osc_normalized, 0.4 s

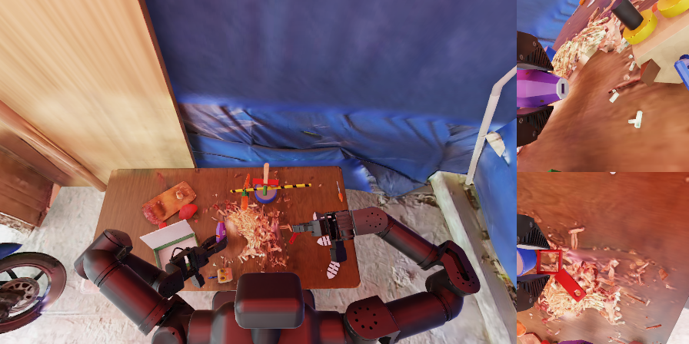R 348 -146 179, 22 47 -86, -27 87 41, 32. L 331 185 60, 61 -57 -55, 32 81 -50, 44. Camera 64 8 1268, 45 1 -90, -1 -100 -1

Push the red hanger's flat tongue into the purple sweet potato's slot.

[-0.159, 0.211, 0.093, 0.070, -0.137, 0.320, 0.99, -0.097, -0.176, 0.047, 0.029, -0.119, -0.288, 1.00]
